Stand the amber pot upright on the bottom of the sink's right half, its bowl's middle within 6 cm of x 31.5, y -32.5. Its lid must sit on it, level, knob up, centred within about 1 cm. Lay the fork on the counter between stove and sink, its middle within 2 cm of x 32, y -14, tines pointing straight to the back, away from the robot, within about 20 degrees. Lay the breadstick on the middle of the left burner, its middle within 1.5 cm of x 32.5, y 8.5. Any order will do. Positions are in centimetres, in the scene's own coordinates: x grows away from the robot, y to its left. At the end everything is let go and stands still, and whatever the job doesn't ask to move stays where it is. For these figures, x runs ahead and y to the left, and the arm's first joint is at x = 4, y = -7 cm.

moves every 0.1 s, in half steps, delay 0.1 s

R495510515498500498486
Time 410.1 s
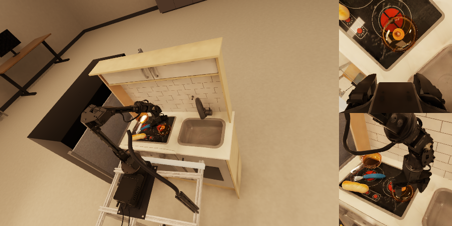C544 R426667388490599507411494454056

R482526525495500495486
R476536536493498492493
R467540540493494496500
R474530527494492499500
R477526520495494497500
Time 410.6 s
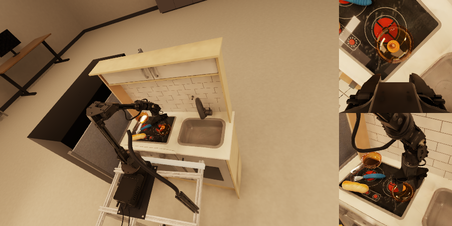C544 R424672395494600505410497456043

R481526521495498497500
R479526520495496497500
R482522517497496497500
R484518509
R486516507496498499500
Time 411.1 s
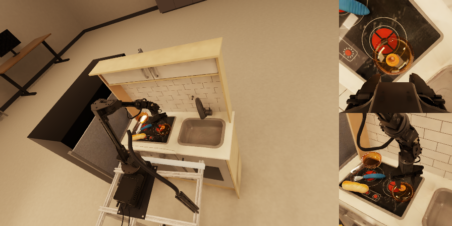C544 R422676401497600503411499455043

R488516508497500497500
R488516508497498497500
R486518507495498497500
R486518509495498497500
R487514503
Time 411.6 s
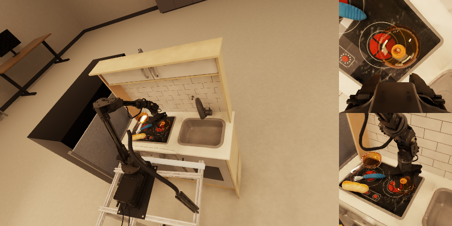C544 R421678403500600502410500456043

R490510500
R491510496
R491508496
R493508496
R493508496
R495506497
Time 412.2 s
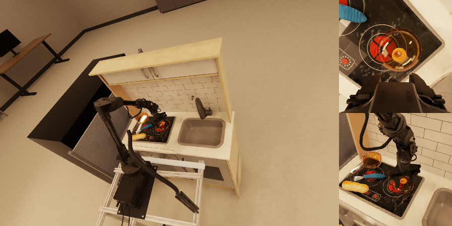C544 R420679404500600501411500455043

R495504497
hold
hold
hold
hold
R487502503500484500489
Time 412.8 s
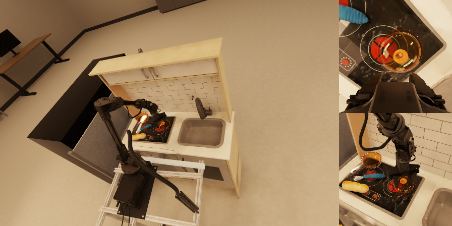C544 R420679404500600501411500455043

R473500511502466500489
R465500511500458500494
R463500512500458500500
R463500512500458500500
R463500511500458500500
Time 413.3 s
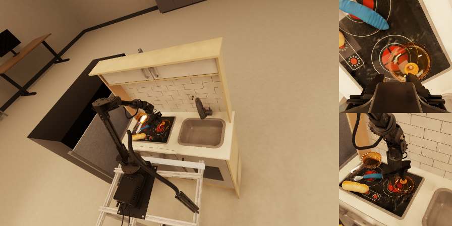C544 R413680406500600501426501432032

R463500511500456500500
R462500514500458500500
R463500512500458500500
R463500512498458500500
R465500513498458500500
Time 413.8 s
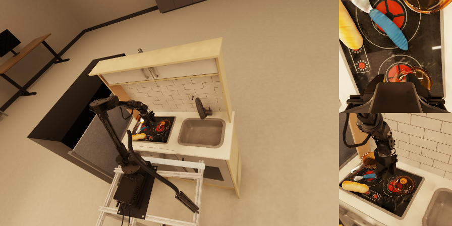C544 R404680409500600502455502411032

R463498512500458500500
R461500508498458502500
R463500511498458500500
R463502509498458500500
R463502509498458500500
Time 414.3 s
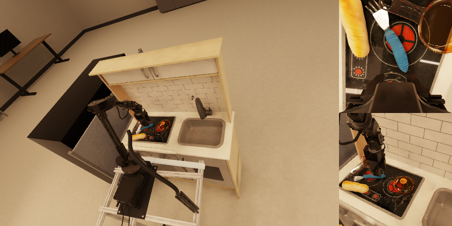C544 R395680413500600503494503400032

R477502503498476500500
R479502504498478502500
R481504504498474500500
R479504504498476500500
R486504499496482501500
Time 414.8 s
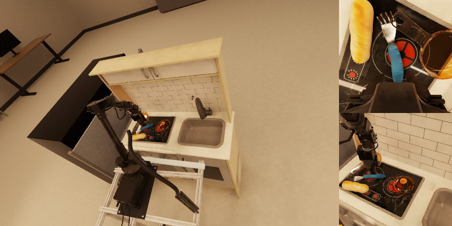C544 R390681415500600503514503401032

R492506500496484499500
R494510501498484500500
R494512499498480500500
R494514499498478500500
R496510501498486500500
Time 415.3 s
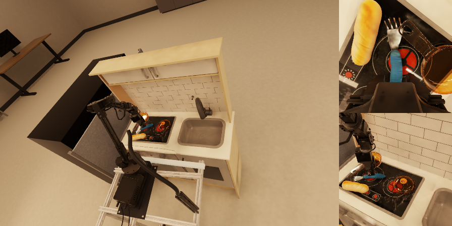C544 R388683414500600501529501404032

R496504501500494500500
hold
hold
hold
R500516500
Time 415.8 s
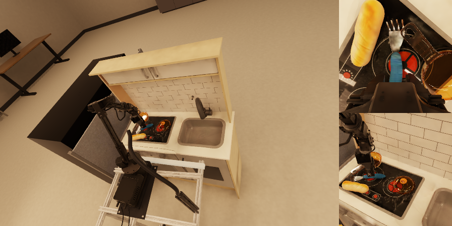C544 R387684415500600500532500405032

R500532500
R500538498
R501536496
R500520498500500502468
R500506498498500502468
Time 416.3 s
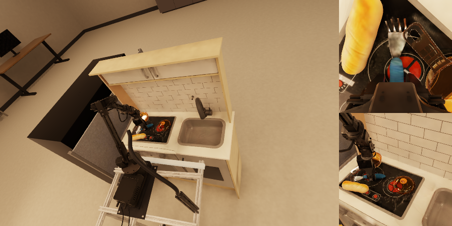C544 R387691414501600501533500406027

R500500500500500500479
R500500500500502500480
R498500500500502502480
R500484500
R500468500
R500456502
R500448502
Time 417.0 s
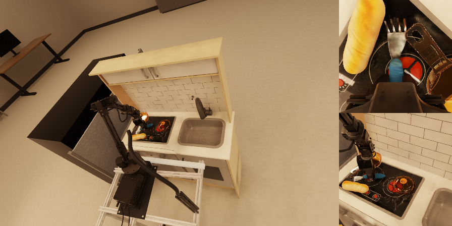C544 R387690414501600500534500406021

R500464502
R500482502
R500494498
R500494498
R500496498
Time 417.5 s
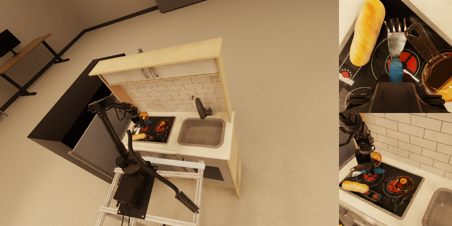C544 R387685415500600501534501406021

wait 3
R504508499
R511518498
R531508496
R547496492
R549486490500516500490
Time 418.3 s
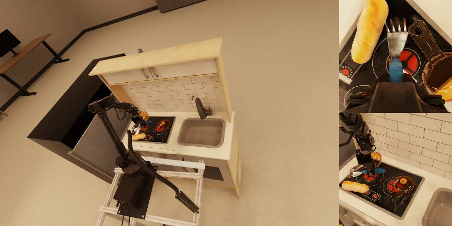C544 R391685413500600499537499407021

R543480491502530500490
R534480493504536499490
R531488488500540500490
R531494488500540500490
R533494489500540500490
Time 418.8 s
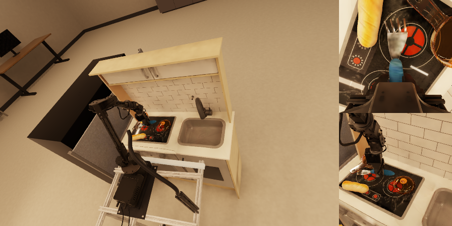C544 R399681412500600502508502400021

R534496485500540500490
R534498485498542500490
R534498487500542500490
R535500487500542500490
R534500487500542500490
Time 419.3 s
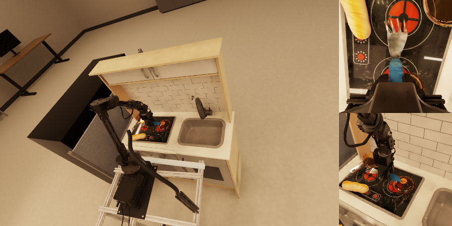C544 R406680409500600501477501403021

R533500489500542498490
R535500489500542498490
R535502487502540500490
R534502485500540500490
R534502487500542498490
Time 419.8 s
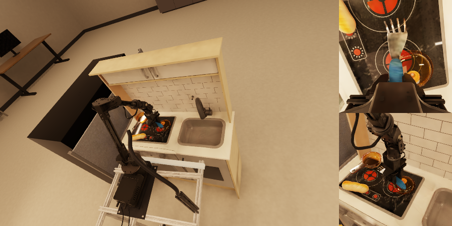C544 R413680405500600499444500417021

R534502487502542498490
R534502487502540500490
R535500489502540498490
R535500489500542498490
R535502489502542498490
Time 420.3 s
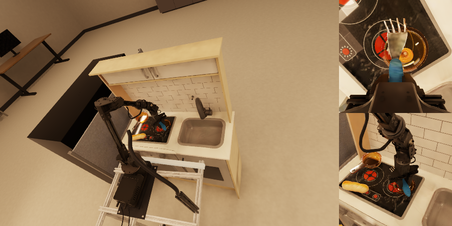C544 R421680402500600499416500446021

R535502487502540498490
R535504487500542498490
R535506487500542500490
R534510487502540500490
R534512487500542498490
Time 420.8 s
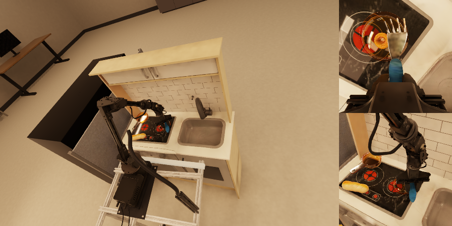C544 R428680399500600500403500475021

R531518488500542498490
R529522488500540500490
R523530489498540500490
R518534492500542500490
R509524494500522500490
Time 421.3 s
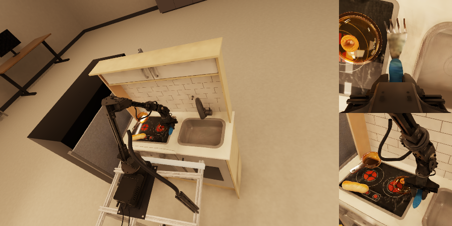C544 R434684397500600500401500512021

R507522497500516500490
R506524499500520498490
R504524499500520500490
R504520499500514500490
R504518501500508500490
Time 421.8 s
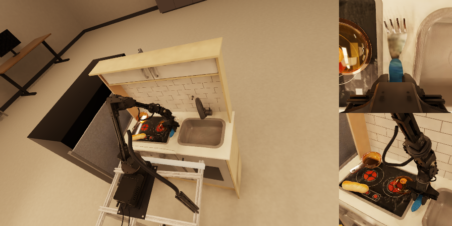C544 R435689396500600499404500528021

R503520503
R503520503
R502518500
R502512500
R502508500
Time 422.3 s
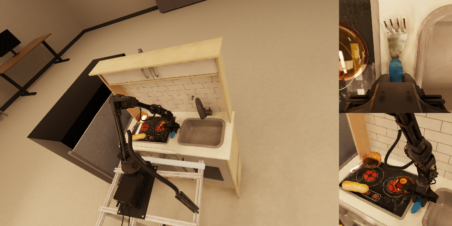C544 R435691396500600499404500529021

R503506503
R503506503
R502506500
hold
hold
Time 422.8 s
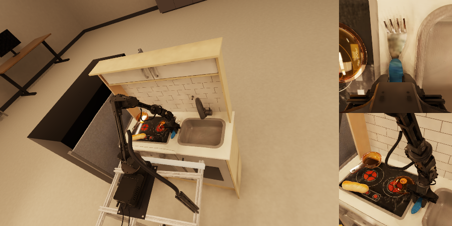C544 R435692396500600499404500530021

hold
hold
R500500500500500498520
R500500500500500498520
R500500498500498500515
hold
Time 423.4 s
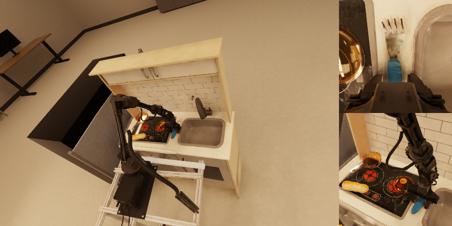C544 R436692396500600500405500532038

hold
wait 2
R500476500
R500456502
R494440507500486500500
R491428512502472498500
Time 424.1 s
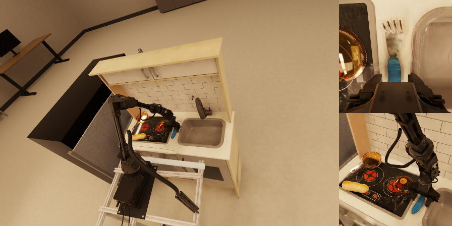C544 R436688396500600500405500531039

R477438524502468498500
R464450535502468498500
R450470541500466500500
R450482545500466498500
R465492529498476498500
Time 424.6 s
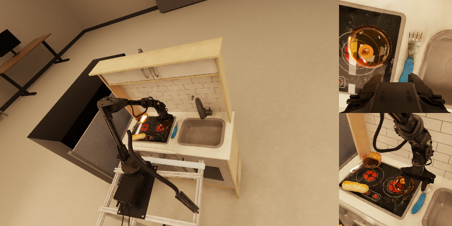C544 R429677402500600501400500510039

R468498524498480500500
R471502520498480500500
R472504518498480500500
R475506513496484501500
R481504510496488499500
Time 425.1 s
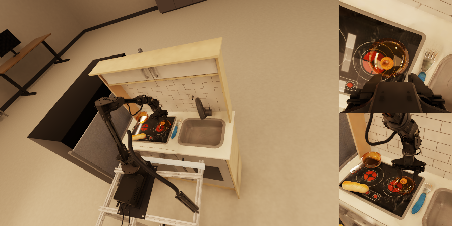C544 R421676409500600503400500494039

R489508506498488500500
R491512502498484500500
R493514503496484499500
R493514505498486500500
R492514507498486500500
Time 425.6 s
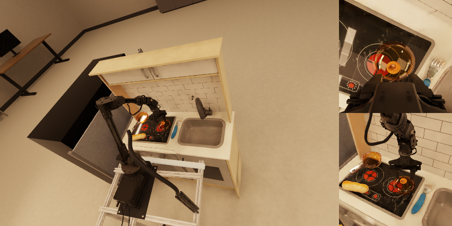C544 R419678410500600501401500486039

R495510505500490500500
R495504503500492500500
hold
hold
hold
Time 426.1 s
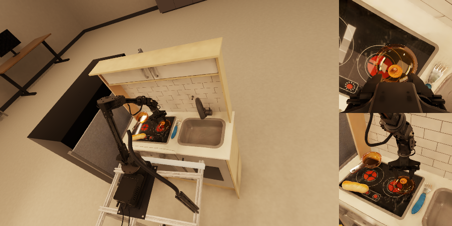C544 R419680411500600500402500481039

R500512500
R500520498
R502530492
R502536490
R504530491
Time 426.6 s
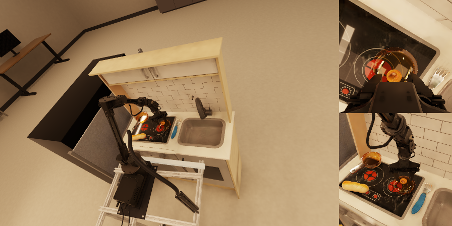C544 R419683412501600502402501479039

R502524490
R500514490498500500460
R499506494498500500460
R501502496498502500476
R501504494498502500478
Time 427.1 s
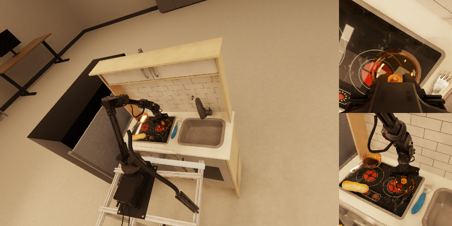C544 R419687411501600502402501479023

R501502494498500500478
R501502494498500500478
R501480496
R501458496
R501446496
R503432505
R503454505
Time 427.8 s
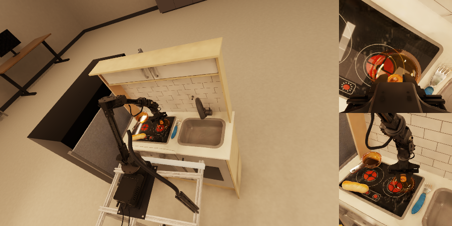C544 R418681410500600500402500478023

R501480504
R502492500
R502494498
R502492502
R502492502
R502494500
hold
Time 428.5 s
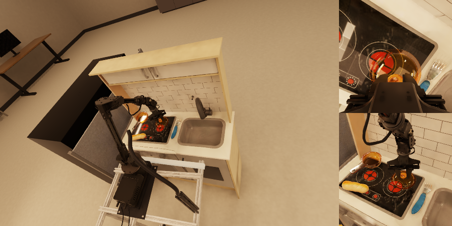C544 R419677410500600500402500478023

hold
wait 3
R486490509500496500490
R470482518500490502490
R455486531502488500490
R440492540502488500490
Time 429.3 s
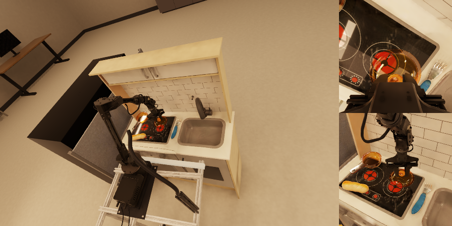C544 R415675412500600500403500476023

R432498541500486500490
R432500541500486500490
R433508537500486502490
R433508537500486500490
R433508537498486500490
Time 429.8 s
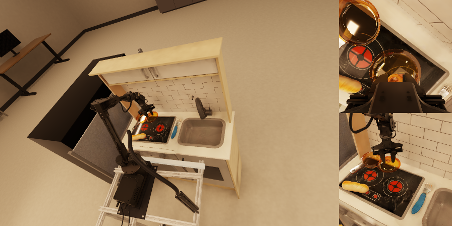C544 R400673423500600502405501467023

R433508537498486502490
R433510537498488500490
R440512530498488500490
R457512519498490500490
R468516516498492500490
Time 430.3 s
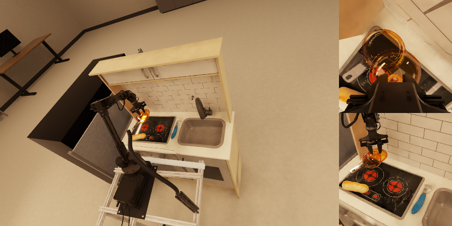C544 R388673431500600502409501459023

R472520517498494500490
R473522513498494500490
R476520509
R482516506
R489516504498496500490
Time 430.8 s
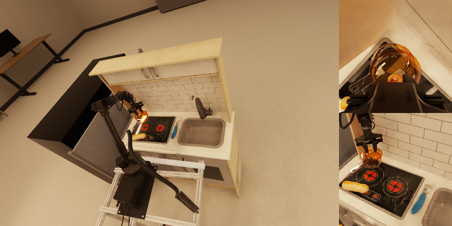C544 R382675435500600502410501456023

R494520501
R496524499
R496524501
R496518501
R495512503
